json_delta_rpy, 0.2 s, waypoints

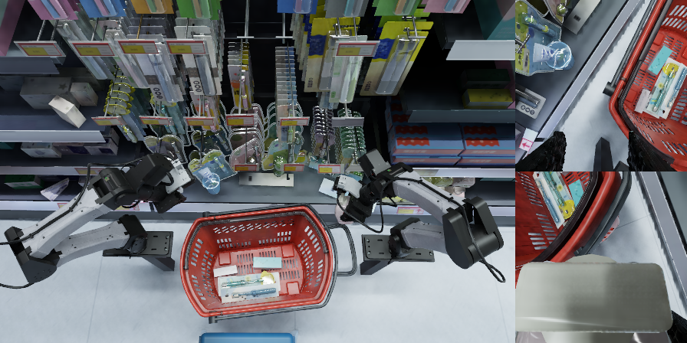R 112 -247 452, -14 45 -88, 89 -33 -31, 73. L 109 249 586, 25 -39 -89, -85 -53 0, 41. Camera -254 -5 1607, 39 3 -92, 2 -100 -2

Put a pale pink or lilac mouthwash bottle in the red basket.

{"right": {"position": {"x": -15.7, "y": 67.3, "z": 6.9}, "rotation": {"roll": -1.1, "pitch": 0.9, "yaw": 4.4}, "grip": 0.67}, "left": {"position": {"x": -2.3, "y": -0.1, "z": 2.2}, "rotation": {"roll": -0.4, "pitch": 0.5, "yaw": -0.6}, "grip": 0.45}}
